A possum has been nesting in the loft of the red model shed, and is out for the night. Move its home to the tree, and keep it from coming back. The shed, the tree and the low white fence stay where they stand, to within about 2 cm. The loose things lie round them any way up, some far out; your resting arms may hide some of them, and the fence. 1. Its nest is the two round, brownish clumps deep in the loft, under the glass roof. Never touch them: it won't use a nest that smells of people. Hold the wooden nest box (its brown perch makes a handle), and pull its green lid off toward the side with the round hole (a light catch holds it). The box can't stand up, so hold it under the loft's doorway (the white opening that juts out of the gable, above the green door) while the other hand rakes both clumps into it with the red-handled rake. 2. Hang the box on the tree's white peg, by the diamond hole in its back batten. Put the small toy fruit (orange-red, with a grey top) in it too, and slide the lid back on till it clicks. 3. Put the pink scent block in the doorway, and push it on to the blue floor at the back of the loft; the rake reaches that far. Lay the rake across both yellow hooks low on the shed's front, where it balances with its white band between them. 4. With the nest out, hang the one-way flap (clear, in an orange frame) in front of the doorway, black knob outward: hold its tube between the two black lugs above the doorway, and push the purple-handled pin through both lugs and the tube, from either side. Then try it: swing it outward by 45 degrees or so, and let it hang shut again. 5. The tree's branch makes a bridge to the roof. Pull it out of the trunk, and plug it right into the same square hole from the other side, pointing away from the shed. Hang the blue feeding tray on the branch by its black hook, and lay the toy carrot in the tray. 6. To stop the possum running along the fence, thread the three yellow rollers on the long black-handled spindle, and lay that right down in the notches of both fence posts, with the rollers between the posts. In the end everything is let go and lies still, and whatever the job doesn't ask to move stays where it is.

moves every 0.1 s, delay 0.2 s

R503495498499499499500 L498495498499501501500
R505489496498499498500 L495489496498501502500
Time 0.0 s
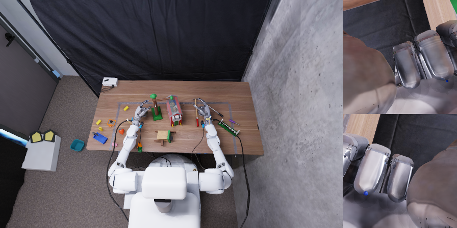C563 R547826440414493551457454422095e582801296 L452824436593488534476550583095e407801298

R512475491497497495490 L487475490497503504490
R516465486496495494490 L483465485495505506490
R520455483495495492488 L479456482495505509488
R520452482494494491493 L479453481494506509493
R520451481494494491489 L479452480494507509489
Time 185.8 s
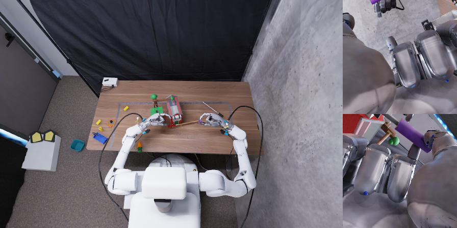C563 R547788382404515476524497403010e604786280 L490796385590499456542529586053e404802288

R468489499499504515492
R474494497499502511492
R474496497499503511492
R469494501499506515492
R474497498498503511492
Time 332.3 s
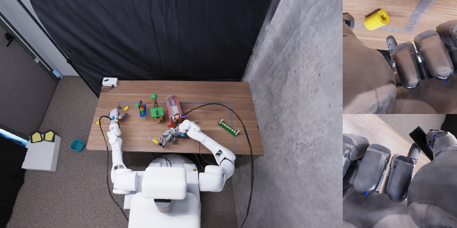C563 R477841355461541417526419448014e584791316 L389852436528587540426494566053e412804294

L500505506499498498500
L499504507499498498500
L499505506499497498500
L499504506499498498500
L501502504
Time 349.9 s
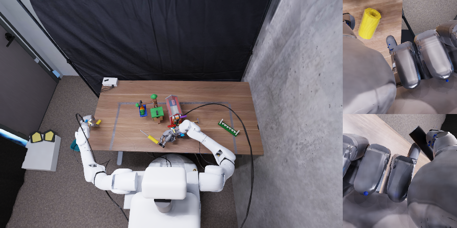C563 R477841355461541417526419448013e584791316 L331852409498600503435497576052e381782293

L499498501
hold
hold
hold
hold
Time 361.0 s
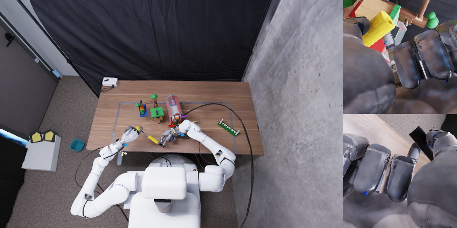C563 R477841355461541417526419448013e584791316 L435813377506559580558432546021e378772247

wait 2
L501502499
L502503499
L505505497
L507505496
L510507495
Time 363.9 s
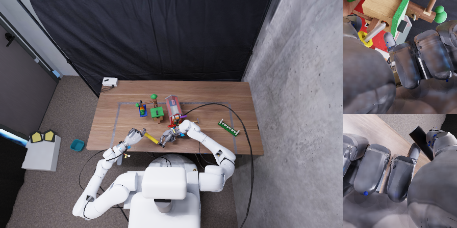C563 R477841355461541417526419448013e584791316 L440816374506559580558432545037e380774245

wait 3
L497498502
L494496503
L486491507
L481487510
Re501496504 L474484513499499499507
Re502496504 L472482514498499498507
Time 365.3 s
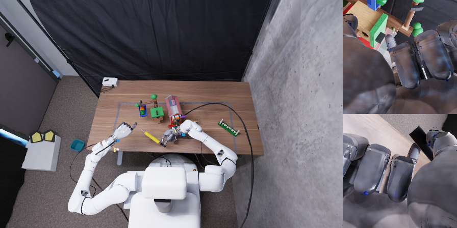C563 R480840356460543419525420446013e587789315 L423805382512563577551430550046e374768252

R535492505506508498490 L471485511495498492500
R534492504506508498490 L472486510495498492505
R534492504506508497490 L473485510495499492505
R536492505506508497490 L473485510495499492500
R523495503504505498490 L481491508497499495500
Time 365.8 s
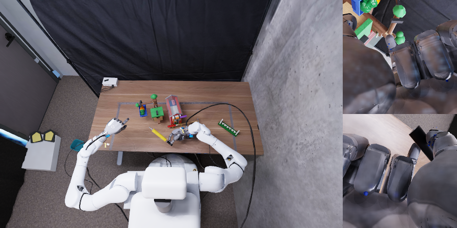C563 R495837358453552428515425436013e599784306 L412798386521568570538428558049e371765258

R524496503504505498490 L481492507496499495500
R529494503505506497490 L479489507494499492500
R538494506507508496490 L473487510494499492500
R524495503504505498490 L482493507496499495500
R524497502504505497490 L492499503e501507505
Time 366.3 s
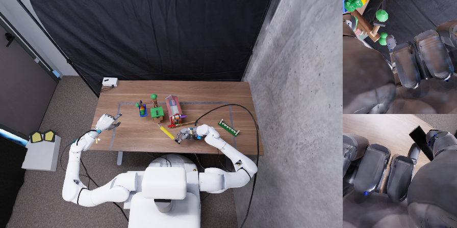C563 R510834360449560439504431428013e609776296 L401791390530570565528429564050e369761265

R529496504505506496490 L500503499e503511500
R537496505506508495490
R524497503504505497490
R524498502504505496490
R530497503505506495490e504493475
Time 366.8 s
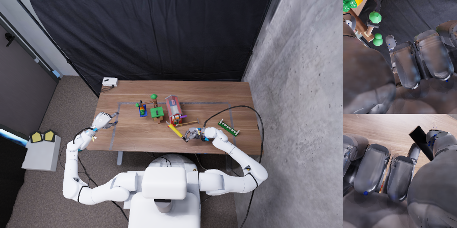C563 R524831363447569450492437422013e616766286 L398790391531570564525429566050e369761268

R538497505506507494490e502499469
R523498501503505497490
R523499501503505496490
R529498503504506495490
R536498505505508494490e498506473 Le502506501
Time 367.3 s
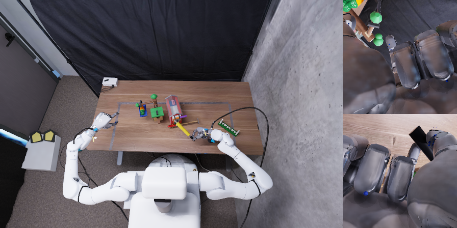C563 R538830365449577461480445419013e617762275 L398790391531571563525429566050e369761268

R523499503503505496490e497508481 Le502506501
R521500502503504497490 L500497501
R528499504505505494490
R536500505505507493490
R522500502503504496490
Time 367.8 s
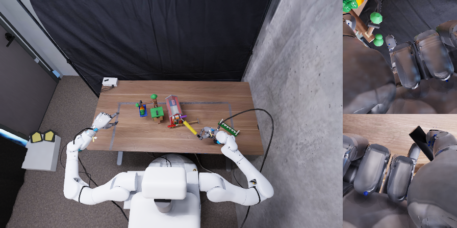C563 R553829367454584472467455417013e616763266 L398790391531571563525429566050e369763268

R522501503503504496490
R529501505505505493490
R535501506505506492490
R521501503503504496490
R522502503503504495490
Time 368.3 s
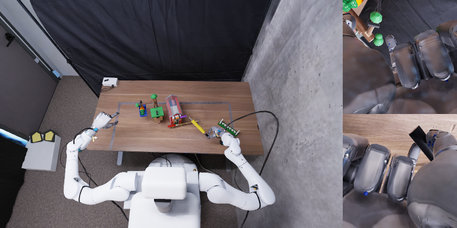C563 R568829369463591482455466417013e616763259 L398790391531571563525429566050e369763268

R529503505504504492490
R535503506505505491490
R522503503503504495490
R522504503502503495490
R529504505504503492490
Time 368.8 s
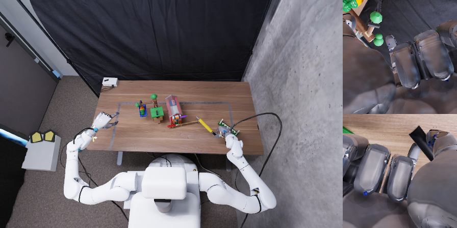C563 R582830371474596491446478419013e615761254 L398790391531571563525429566050e369763268

R536505507505505490490
R521505503502503495490
R521506503502502495490
R529506506503503492490
R536507506504504490490
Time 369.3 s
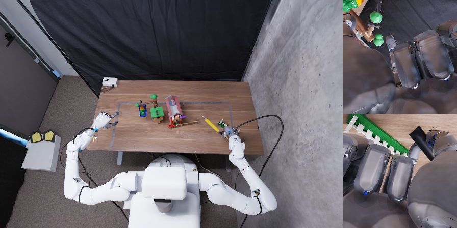C563 R596831373486599497439489421013e615760252 L398790391531571563525429566050e369763268

R521507503502502493490
R521508503501502493490
R527508505503502491490
R535509506503503489490
R521508502501502494490
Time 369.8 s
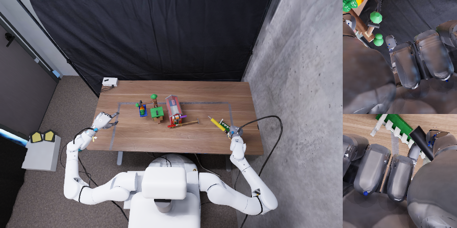C563 R610833376501600503435503424013e616759253 L398790391531571563525429566050e369763268

R521508504502501493490
R529507507503501490490
R533510506502502490490
R522508504502502493490
R518506504502501494490
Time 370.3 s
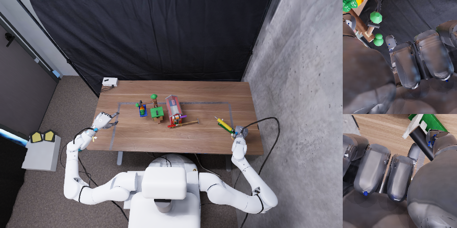C563 R625837377518598507434517427013e616759255 L398790391531571563525429566050e369763268

R516505505502501494490
R517504505501501495490
R513504504501500496490e498507503
R511502504501500496490e498508501
R508503503501501498490
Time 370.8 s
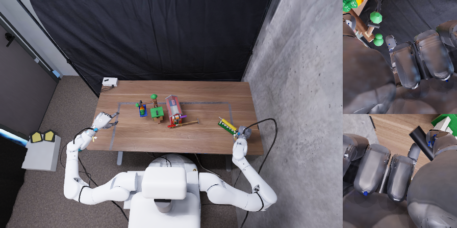C563 R634839379528596508435525428013e617760257 L398790391531571563525429566050e369763268

R506503503501501498490
R507502503
R507501503501500498490
R507500503501500497490
R504500503
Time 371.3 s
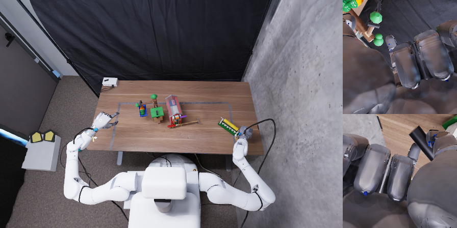C563 R639841379532594509435529429013e616762258 L398790391531571563525429566050e369763268

R501500503
R500499503
R500499502
R500499502
R500499502
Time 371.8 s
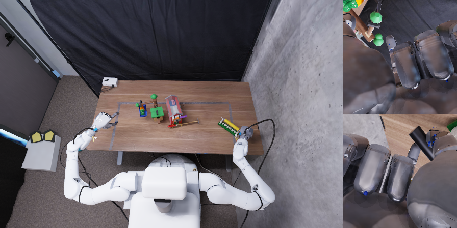C563 R640841379534594509436530429013e616762259 L398790391531571563525429566050e369763268

hold
hold
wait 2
R500502500
R500504500500500499490
R501508500498500497490
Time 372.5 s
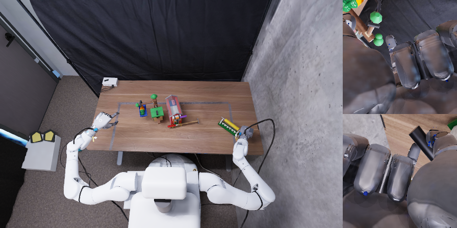C563 R640841380534593510436531430013e616762259 L398790391531571563525429566050e369763268

R500511500497500496490
R500511500498500497490
R499511500e497511503
R500509500e496512500
R499509499
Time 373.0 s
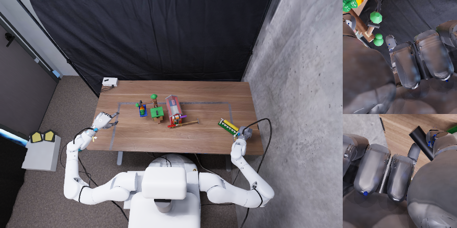C563 R640845380539592507438532429013e616763262 L398790391531571563525429566050e369763268

R499509499499501500490
R499508500
R500508499
R501508499
R500507498
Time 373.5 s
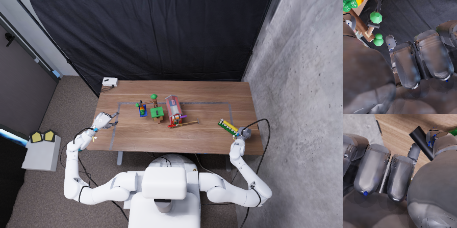C563 R640848380539592507437532429013e615766263 L398790391531571563525429566050e369763268

R500505498
hold
hold
hold
R500500499500500500504
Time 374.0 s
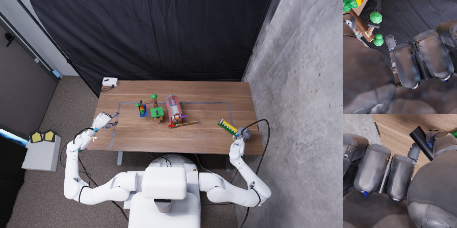C563 R640850380539592506437532429013e615767263 L398790391531571563525429566050e369763268

hold
hold
hold
hold
R500500500500500500514
R500500500500500500508
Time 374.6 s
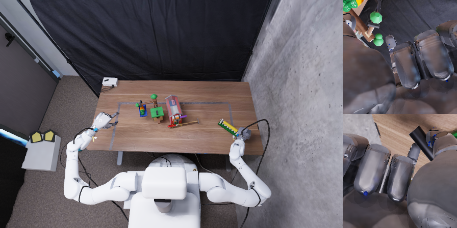C563 R640850380539592506437532429013e615767263 L398790391531571563525429566050e369763268

hold
hold
hold
hold
R499501500500500500515
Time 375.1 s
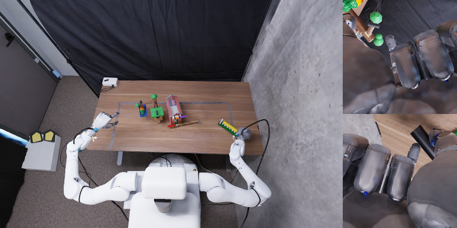C563 R641850380539592507437532429019e615767263 L398790391531571563525429566050e369763268

R499501500500500500515
R499500500500500500507
hold
hold
hold
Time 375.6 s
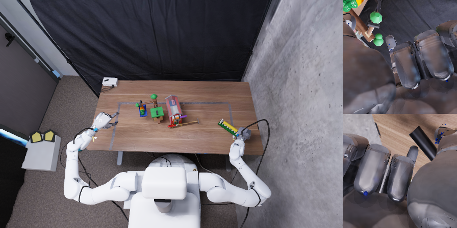C563 R640850380539592506437532429031e615767263 L398790391531571563525429566050e369763268

R500496498
R499492495
R497482489499500500509
R496474485499500500509
R497464481500499500511
R498459477500500500508
R501453474500500500511
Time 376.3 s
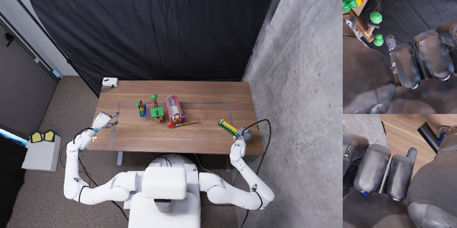C563 R639841376539592506437532429041e616762258 L398790391531571563525429566050e369763268

R501448474500500500508
R502467483
R501487494
hold
hold
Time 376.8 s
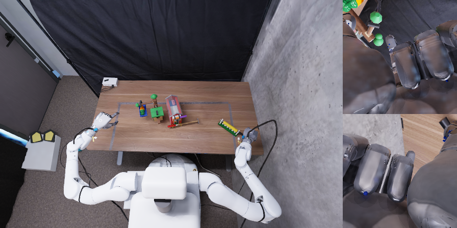C563 R639822366539592507437532429052e615753244 L398790391531571563525429566050e369763268

hold
hold
hold
hold
hold
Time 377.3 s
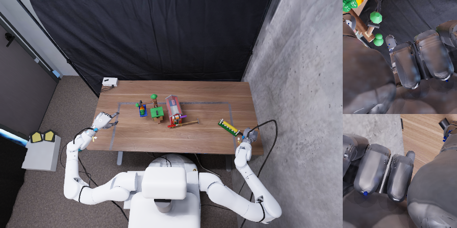C563 R639822366539592507437532429052e615753243 L398790391531571563525429566050e369763268

hold
hold
hold
hold
hold
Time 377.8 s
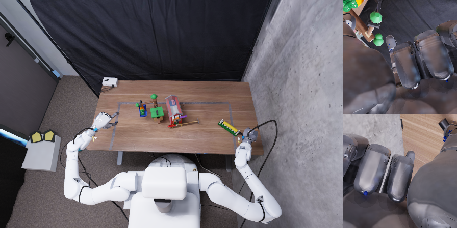C563 R639822366539592506437532429052e615753243 L398790391531571563525429566050e369763268

hold
hold
hold
hold
hold
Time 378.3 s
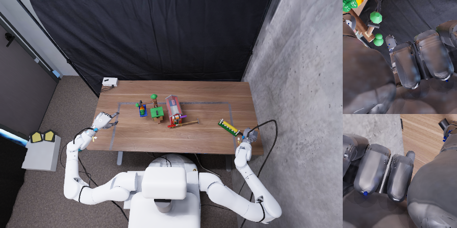C563 R639823366539592506437532429052e615753243 L398790391531571563525429566050e369763268

done
